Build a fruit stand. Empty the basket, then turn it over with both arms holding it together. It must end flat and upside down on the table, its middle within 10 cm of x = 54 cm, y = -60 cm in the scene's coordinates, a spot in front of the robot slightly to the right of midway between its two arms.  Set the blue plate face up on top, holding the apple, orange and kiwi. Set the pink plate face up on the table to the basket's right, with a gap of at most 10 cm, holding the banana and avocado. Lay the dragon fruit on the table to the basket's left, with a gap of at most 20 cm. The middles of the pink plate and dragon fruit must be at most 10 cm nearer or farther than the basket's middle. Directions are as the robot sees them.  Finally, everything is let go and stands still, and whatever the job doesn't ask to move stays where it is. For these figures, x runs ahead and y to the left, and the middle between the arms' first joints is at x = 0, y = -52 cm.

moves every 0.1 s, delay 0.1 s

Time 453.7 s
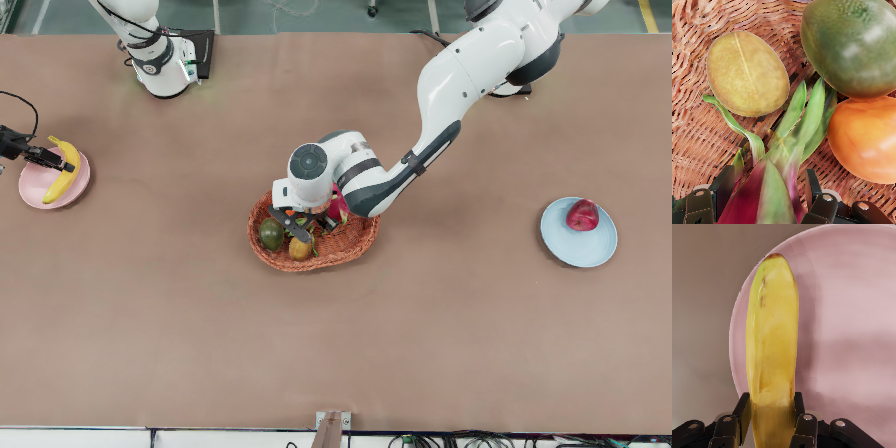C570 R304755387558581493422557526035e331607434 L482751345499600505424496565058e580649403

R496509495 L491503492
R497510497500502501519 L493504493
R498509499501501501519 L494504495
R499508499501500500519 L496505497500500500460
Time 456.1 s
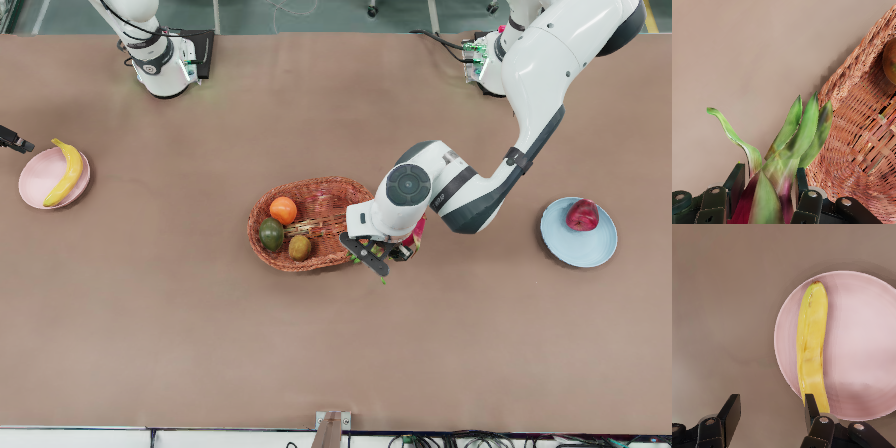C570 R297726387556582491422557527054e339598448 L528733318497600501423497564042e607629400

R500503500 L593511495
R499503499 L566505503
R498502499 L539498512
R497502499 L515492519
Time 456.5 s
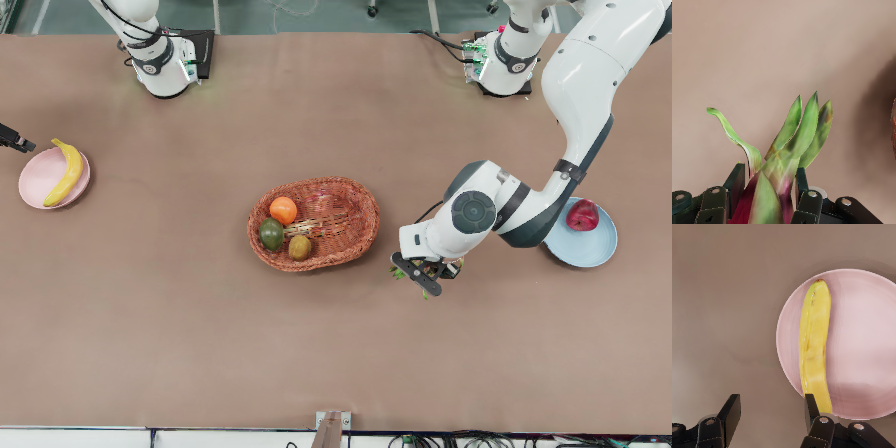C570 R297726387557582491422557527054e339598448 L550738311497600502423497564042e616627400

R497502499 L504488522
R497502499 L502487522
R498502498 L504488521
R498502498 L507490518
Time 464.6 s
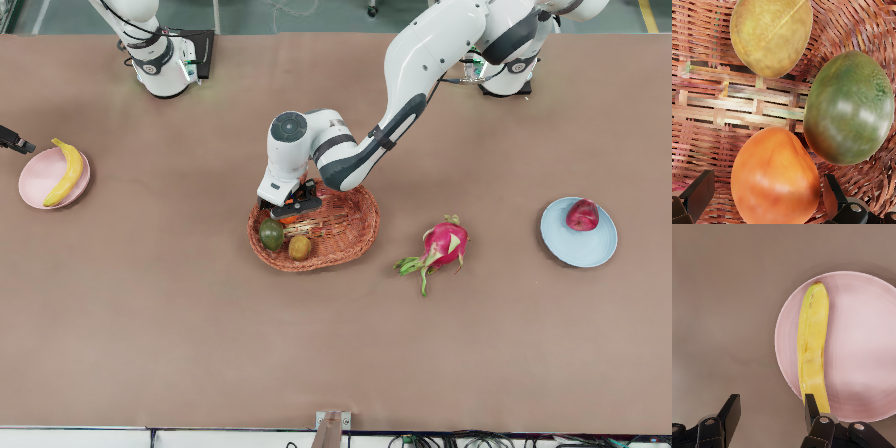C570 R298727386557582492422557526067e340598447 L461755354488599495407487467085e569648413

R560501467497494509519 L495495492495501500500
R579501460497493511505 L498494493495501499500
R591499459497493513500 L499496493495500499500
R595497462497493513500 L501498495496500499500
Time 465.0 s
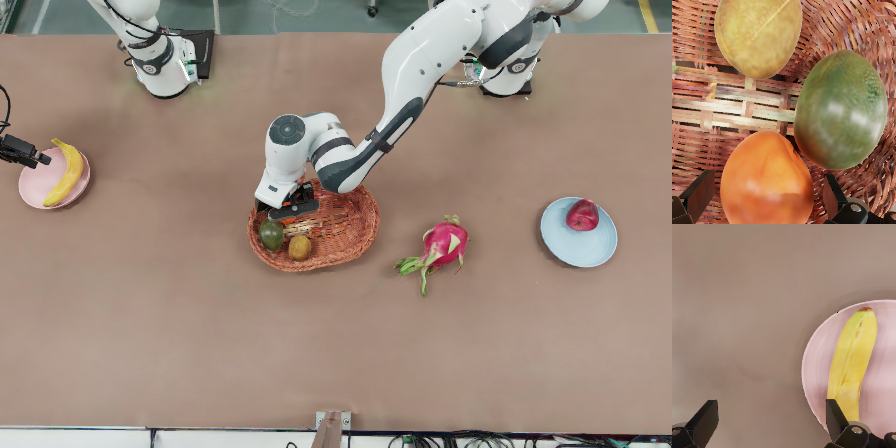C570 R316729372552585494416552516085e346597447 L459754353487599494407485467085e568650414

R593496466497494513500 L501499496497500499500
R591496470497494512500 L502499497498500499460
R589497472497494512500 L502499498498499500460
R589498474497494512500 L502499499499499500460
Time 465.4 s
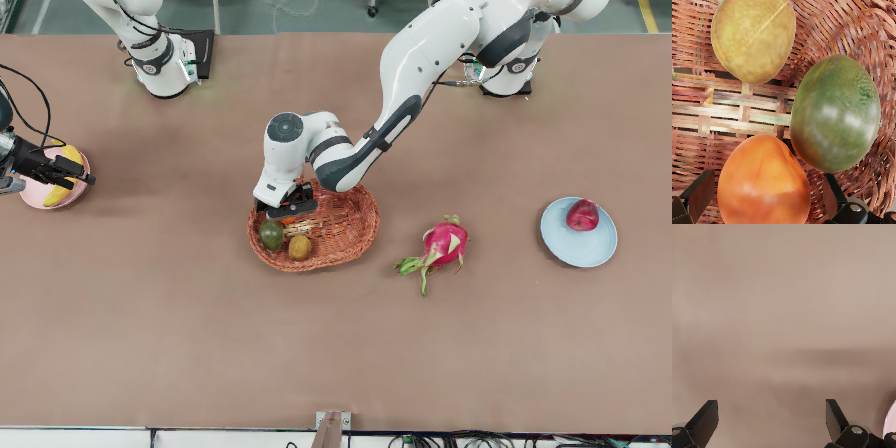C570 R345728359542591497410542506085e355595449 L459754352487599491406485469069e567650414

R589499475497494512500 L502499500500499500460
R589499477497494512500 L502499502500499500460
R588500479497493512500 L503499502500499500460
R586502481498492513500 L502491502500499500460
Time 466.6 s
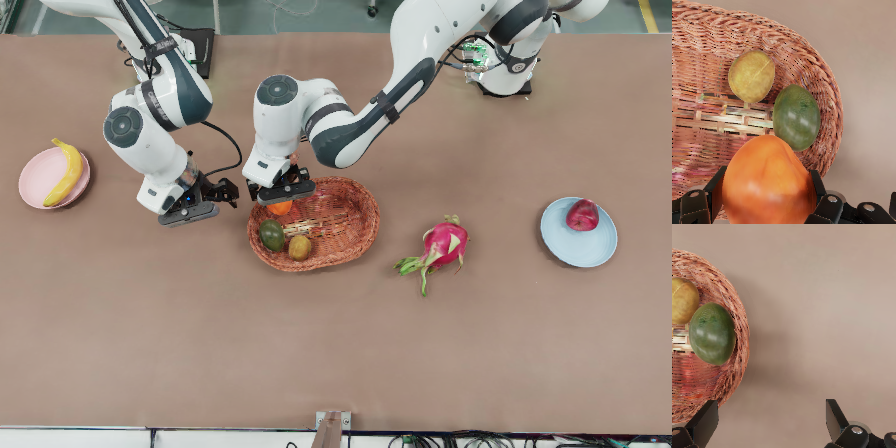C570 R431728342511599500404511475085e375602433 L462724348488598485407484467063e574634417

R598509477501488514500 L598493505508502498490
R569508479500492510500 L603500506507503500490
R543509482499496507500 L601501508506504501490
R516508485498499505500 L600500510506504501490
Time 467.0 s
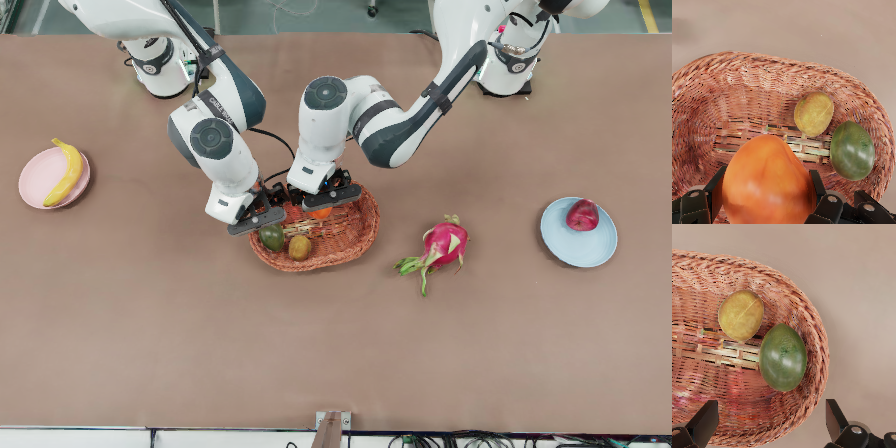C570 R455729339503600504406504465085e384610423 L492723343492599488407489466063e589619419

R499505487497501505500 L598498512506504501490
R495502490497501504500 L596496511505504501490
R496500493497501504500 L594496509504504501490
R500501496498501503500 L592497507503504501490
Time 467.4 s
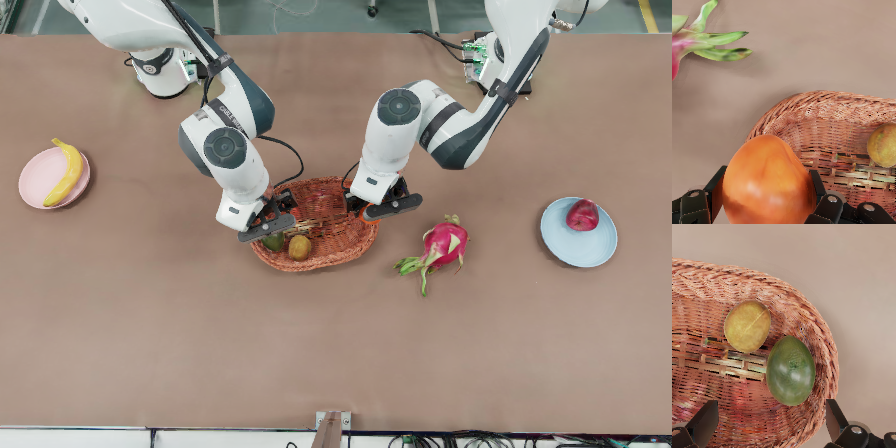C570 R454730336501600503406502465085e386612421 L523724340495600492406492467063e602608423

R502501498 L590497506503504501490
R502502499 L589498504503504501490
R502502499 L589499502503503502490
R500502499 L588500500502503502490
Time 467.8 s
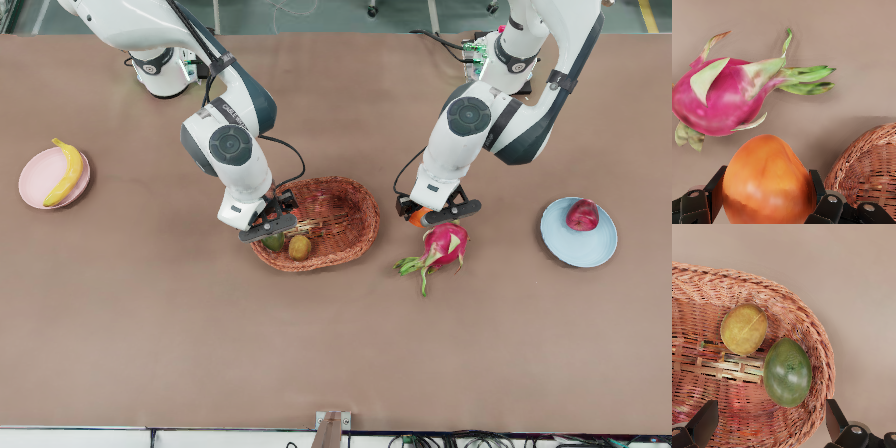C570 R455730336499600502406500466085e386613421 L552726338498600494405496468063e612602429

L587500498502503502490
L586501498502503502490
L584502497501504502490
L583503495501504502490
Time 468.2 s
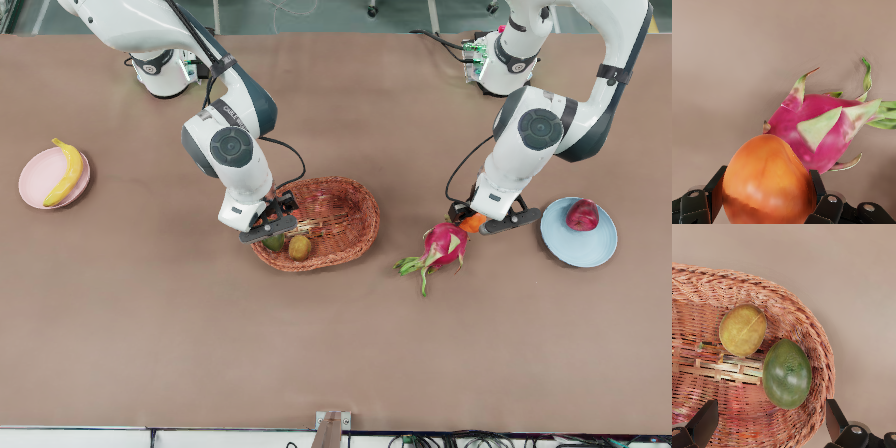C570 R455730335499600502406500466085e387613420 L583728336500600497405499469063e619599433

L583504494501503502490
L582504493501503503490
L581505492501503503490
L581506491501504503490
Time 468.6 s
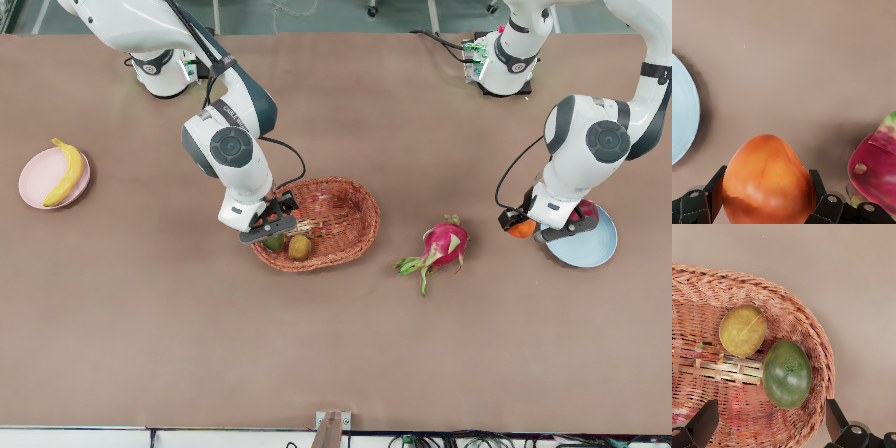C570 R455730335499600502406500466085e387613420 L612731333502600498405502470063e625599433

L580508489501504503490
L580512487501503503490
L580515484501503503490
L580518479501503503490
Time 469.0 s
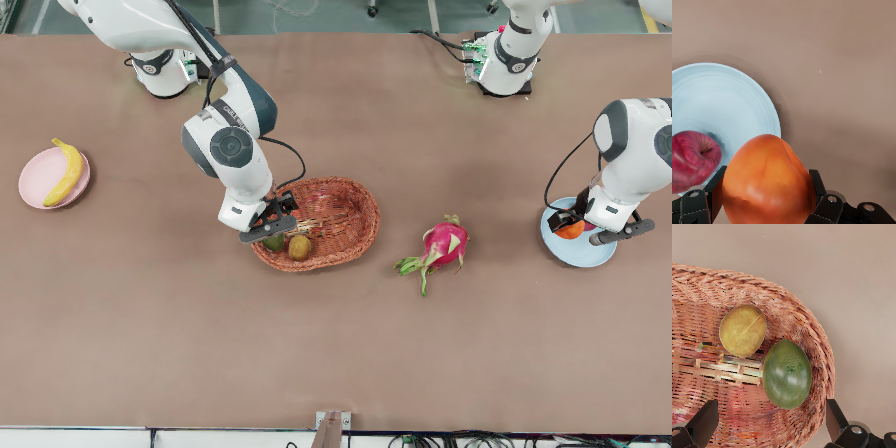C570 R455730335499600502406500466085e387613420 L641732333504600500405504470063e631600431

L581519474501504503490
L554516475500504503490
L527512477500503503490
L502508481500503504490
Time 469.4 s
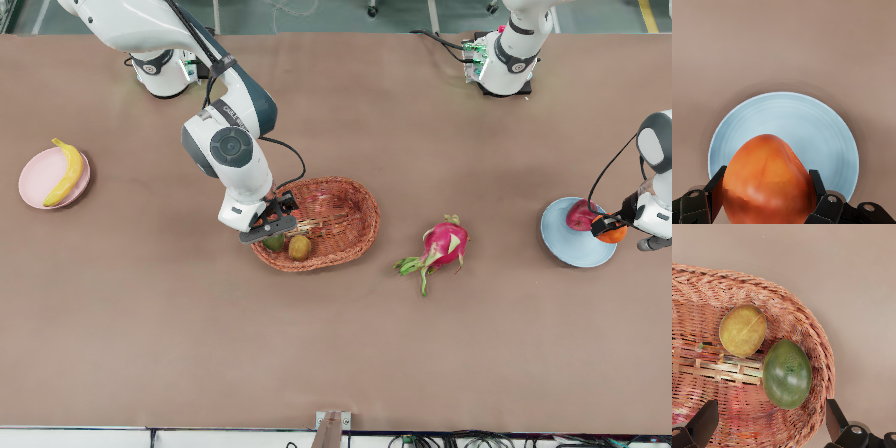C570 R455730335499600502406500466085e387613420 L663736331505600500405505470063e636603427

L491504483500504504490
L490501485500504504490
L492501486500503504490
L493502489500502504490
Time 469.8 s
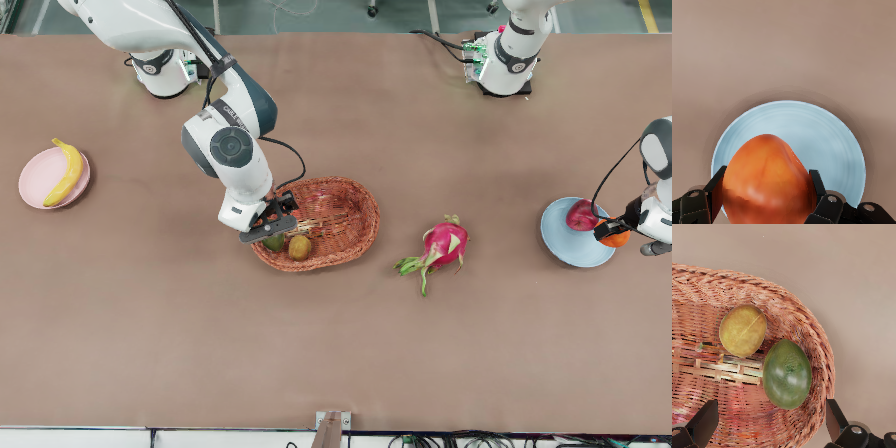C570 R455730335499600502406500466085e387613420 L662736328504600500404504472063e637604425

L496503493500501503490
L498503496
L499502499
hold
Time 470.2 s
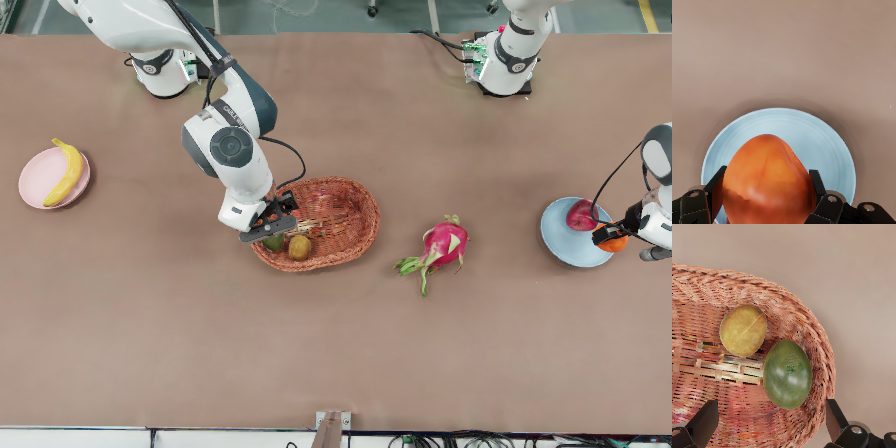C570 R455730335499600502406500466085e387613420 L661737326502600500404502473063e638605423

L500498502
L500498502
L500498502
L500498502
L500498502
L500498502
L500498502
L500498502
R500508500 L500505502
R500515500 L501513502
R500532500 L501531502
R500548499 L501548502
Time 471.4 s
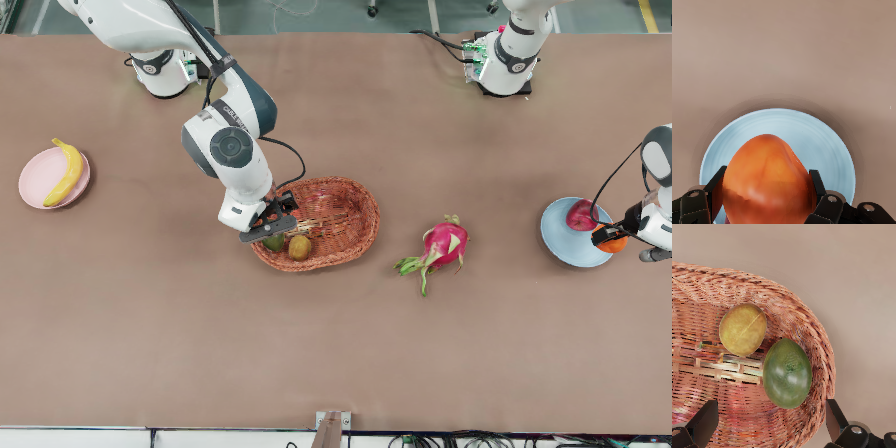C570 R455732336499600502406500466085e387614419 L661738327501600501404501473063e638607421

R502555498 L501557500
R503556497 L501559499
R506545497 L501543497
R508533497 L502526497
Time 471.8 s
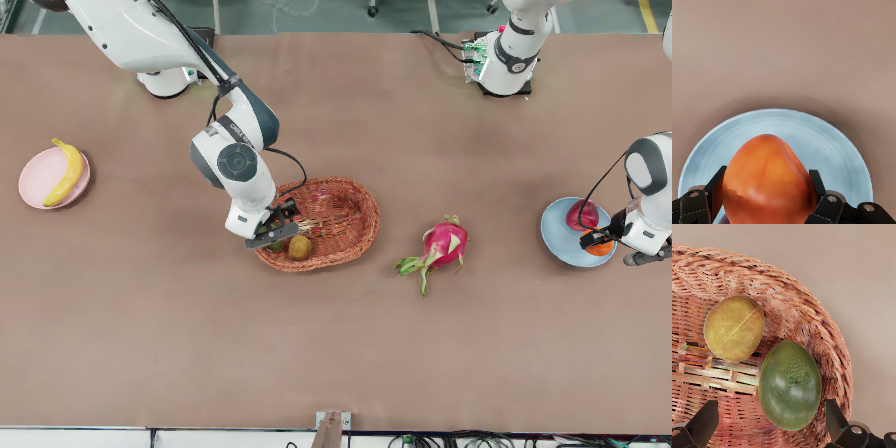C570 R455746337500600504406502465085e388618415 L660753328501600501404501473063e640610416

R510524497497501501500 L503511495
R512520497497501502500 L503503494
R510515496497501502500 L504502494
R508512494497502501500 L503503495
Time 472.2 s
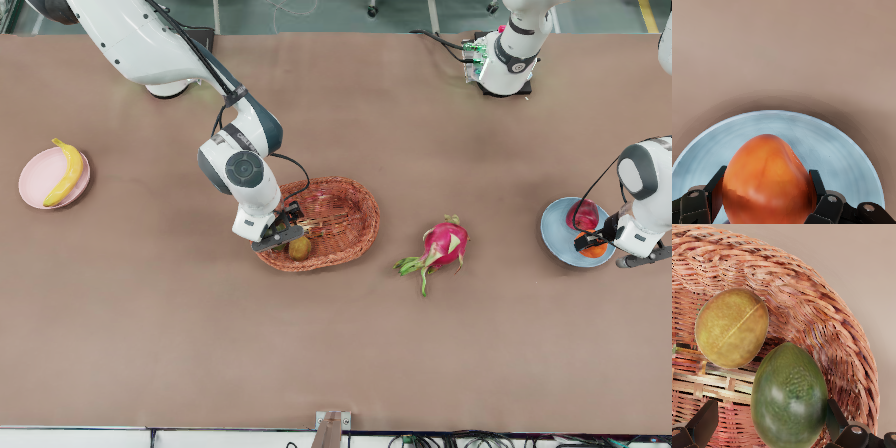C570 R457752339500600504407502464085e390621413 L660755327501600501404501473063e640612414

R506509492497502501500 L503504496499500499516
R504507491497502501500 L502504498500501499516
R503507491497502501500 L502505499500501499516
R503507491498502501500 L502505499500501499512
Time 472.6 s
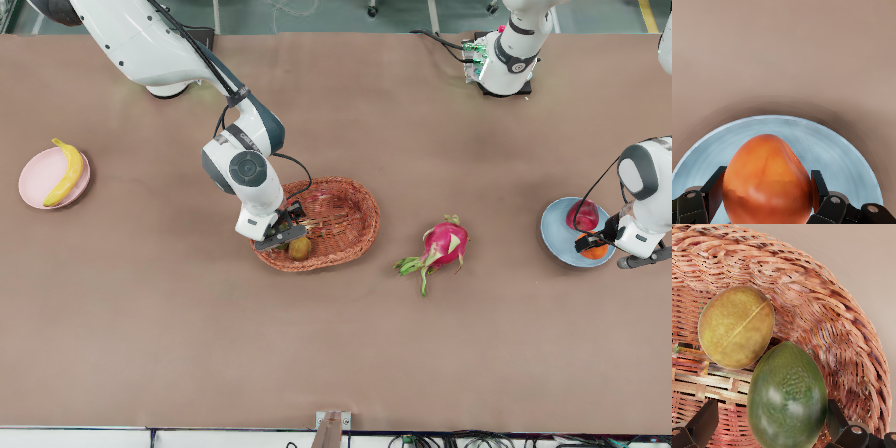C570 R457752339500600503407501464085e391622413 L660755327501600500404501473072e640612414

R504507493498502501460 L502494499
R504506495499501501460 L502483499
R503503497499501501460 L501456500
R501500499500500500460 L499432503
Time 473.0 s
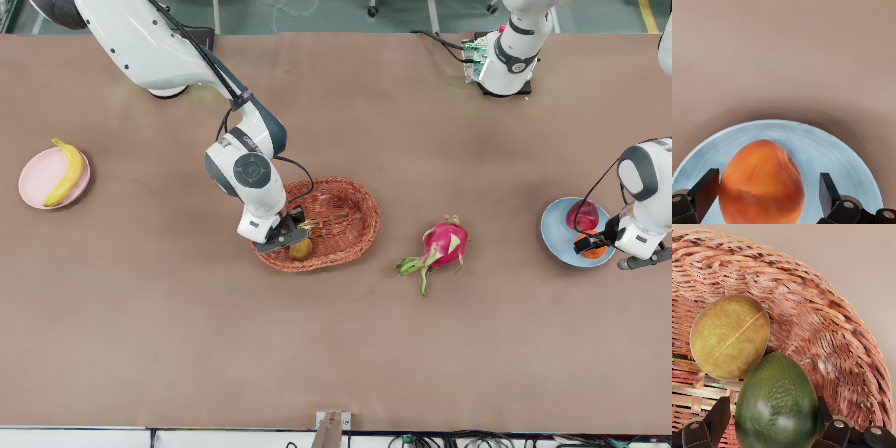C570 R459754337499600501406500465059e392623413 L661754325501600499404501473079e640611415

R499498500500500500460 L477420507501502500500
R498499501501500500460 L455417511500503501500
R498490501500500500460 L426438514500505502500
R498482501 L407461517499504502500
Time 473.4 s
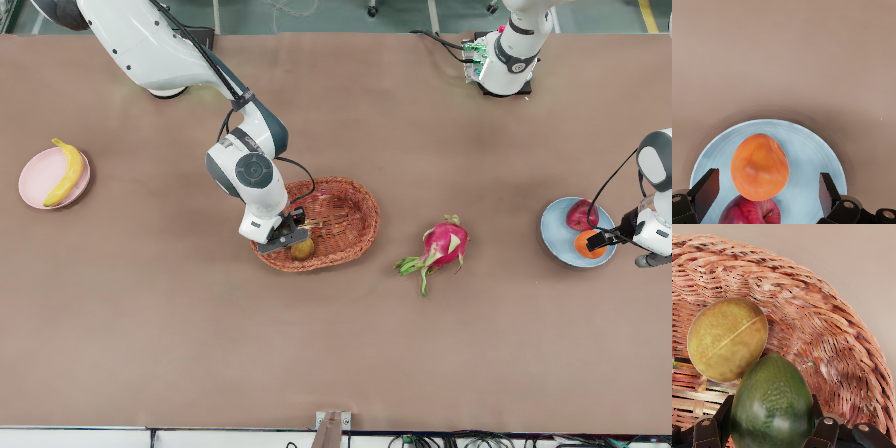C570 R459754336499600501406500465058e392623413 L656736322501600498403501476079e637606421

R498459502 L397481520499504503500
R497438504 L396491521499503503500
R493417507 L400493519498503503500
R491405511 L404491517498503503500
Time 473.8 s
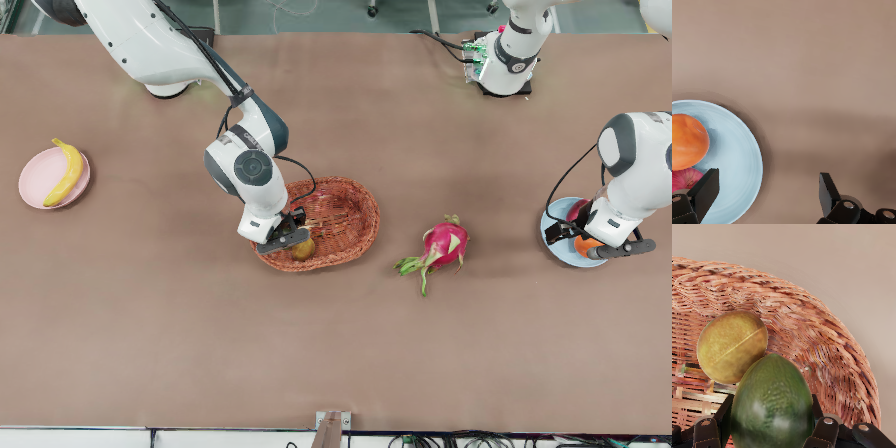C570 R460744333499600499406498466058e391620415 L622730324499600496401498484079e628602427

R463423518503501499490 L406489516497503503500
R437447523504501498490 L407488516497502503500
R411477527505500498490 L407489516497502503500
R396497532505500498490 L408491515497502503500
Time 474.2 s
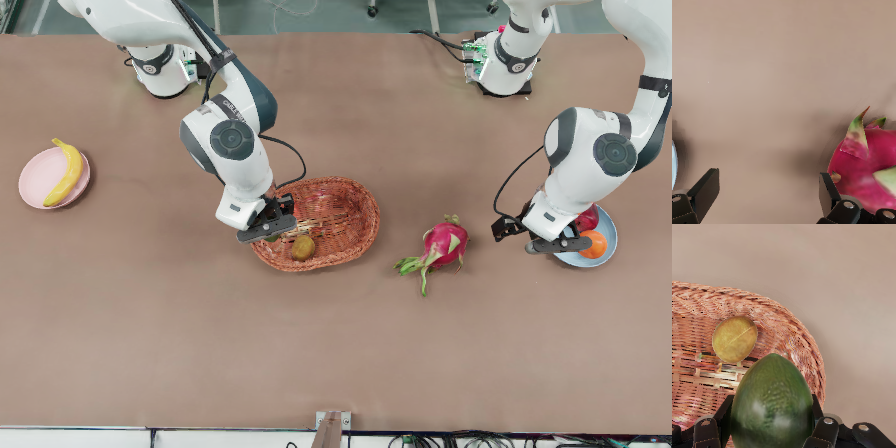C570 R448724332497600498405497468058e384610423 L592728325495600494401494490079e622601428

R392505535504500498490 L408493513497503503500
R394505537502500497490 L409496509497503502500
R397502538501500497490 L408499505497503502500
R400500539 L408503500497504501500
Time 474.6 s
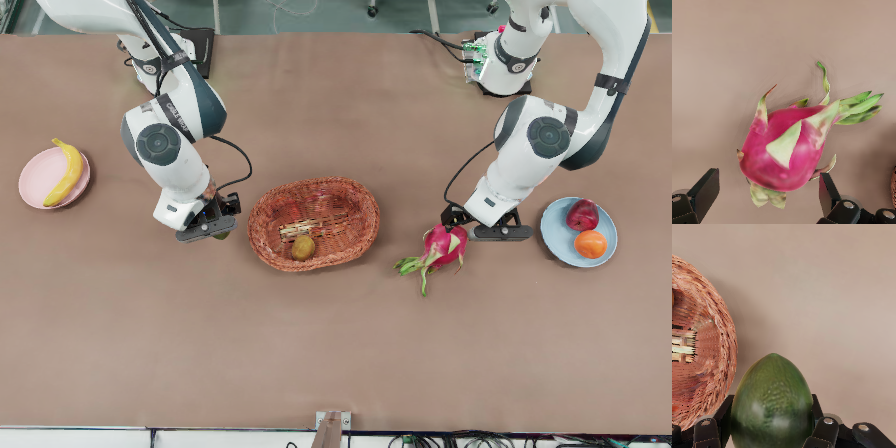C570 R416729336497600501405497469058e374603431 L564726330491599491401490495079e616602428

R401498539 L407506497497504501500
R402498540501500497490 L406508496497504501500
R403499540500501497490 L405509495497504501500
R405499541500501497490 L404509495496504501500
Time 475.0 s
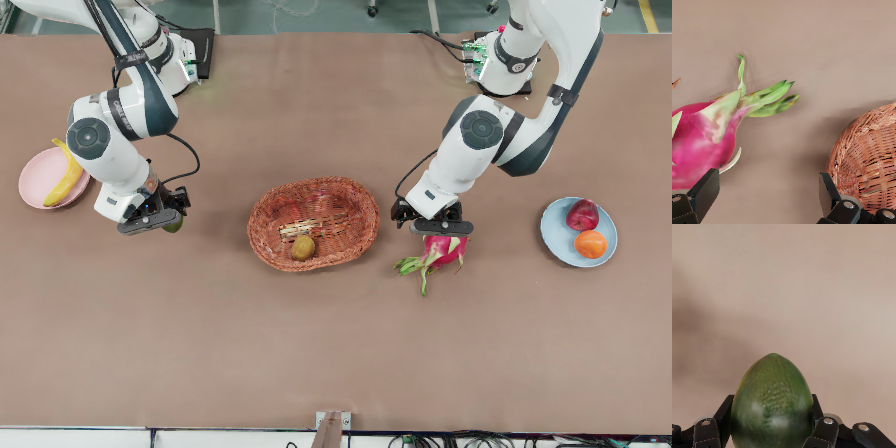C570 R385730342496600502405497470058e367598439 L535727331487599489401488501079e607607422

R408500542500500497490 L404510494496504501500
R410500543500500496490 L403510494496504501500
R412500545499500496490 L404510494496504500500
R414500545499501496490 L405510493496504500500
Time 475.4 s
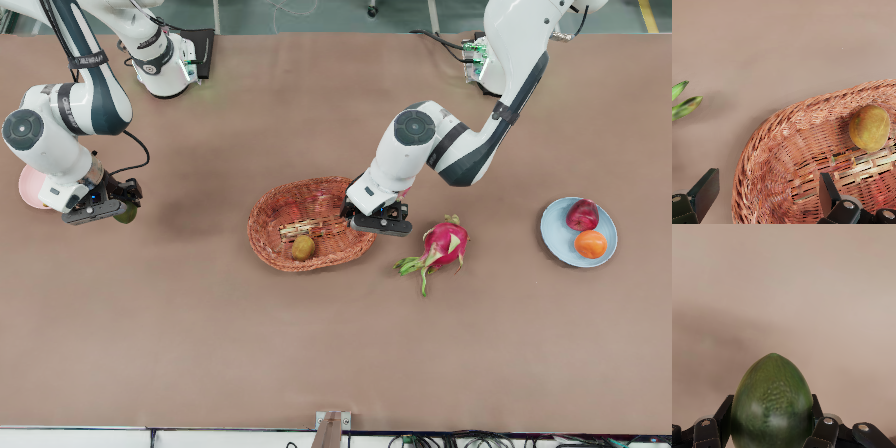C570 R355733350496600503404497471058e361596444 L506730332483598486402484508079e596617416

R416500547498501496490 L405510493496503499500
R418500548498501496490 L405510492495503499500
R420500549498500496490 L433508491496501498500
R421501549498500496490 L461505490497500498500
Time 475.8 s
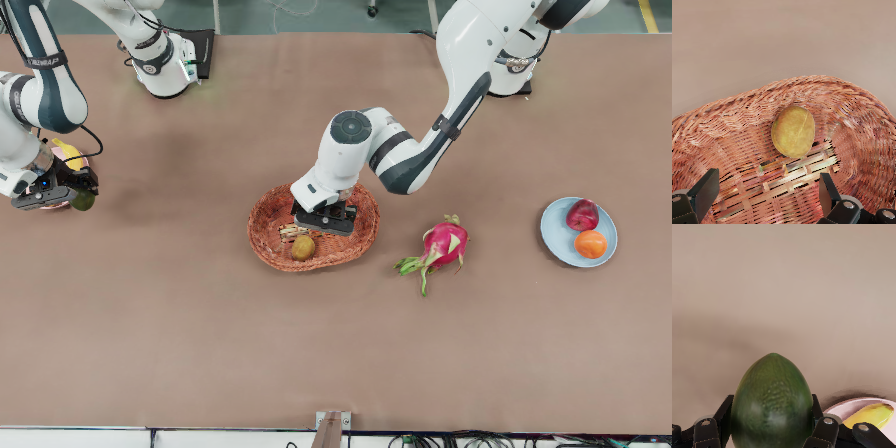C570 R329735359496600503404497473058e357595447 L481732333481597485402483514079e584628413

R423501549498500496490 L486502489498498498500
R424502548497500496490 L500497489498498498500
R425504547497501496490 L505494492498498497500
R425507545497501496490 L504493496499498497500
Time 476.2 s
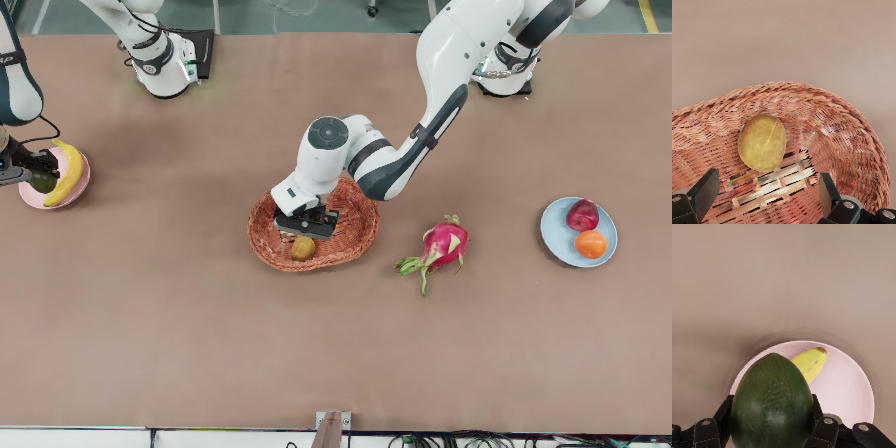C570 R297735374497600503403498475058e351595450 L474735331481597483403483515079e579636411

R451508531498500497490 L502494500
R476507515498500497490 L500497502
R498505502499499497490 L498499504
R508504497498499497490 L498500504
